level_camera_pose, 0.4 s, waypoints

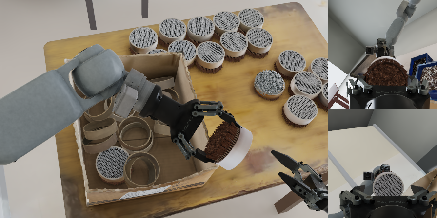R 250 594 246, -83 -26 49, 21 67 71, 101. L 166 591 274, 89 29 -36, -45 68 -57, 81. Camera 870, 5 86 51, 100 -6 0
R562649311417474549521567571101 L542648318589529464455568443081

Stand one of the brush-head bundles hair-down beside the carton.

R562647311416472546517568572101 L545645317591522464459568439040
